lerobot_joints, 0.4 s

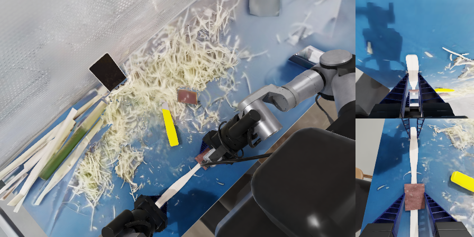R joints -32 -49 56 -137 -50 64 -102, 190 9 14, 1 62 -78, 100 0 1, 51. L joints 11 67 -4 -134 78 73 -34, 192 219 12, 0 -38 -92, 100 0 0, 26. Camera 231 95 979, 13 -11 -98, -69 -72 -1
{"right_j1.pos": -31.8, "right_j2.pos": -49.1, "right_j3.pos": 55.7, "right_j4.pos": -136.7, "right_j5.pos": -50.1, "right_j6.pos": 64.3, "right_j7.pos": -101.8, "right_grip.pos": 50, "left_j1.pos": 11.3, "left_j2.pos": 67.0, "left_j3.pos": -4.0, "left_j4.pos": -134.1, "left_j5.pos": 78.1, "left_j6.pos": 72.8, "left_j7.pos": -34.2, "left_grip.pos": 25}

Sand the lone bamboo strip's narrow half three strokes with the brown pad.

{"right_j1.pos": -29.9, "right_j2.pos": -54.6, "right_j3.pos": 54.2, "right_j4.pos": -137.8, "right_j5.pos": -52.9, "right_j6.pos": 61.7, "right_j7.pos": -104.5, "right_grip.pos": 11, "left_j1.pos": 11.3, "left_j2.pos": 67.0, "left_j3.pos": -4.0, "left_j4.pos": -134.1, "left_j5.pos": 78.1, "left_j6.pos": 72.8, "left_j7.pos": -34.2, "left_grip.pos": 0}
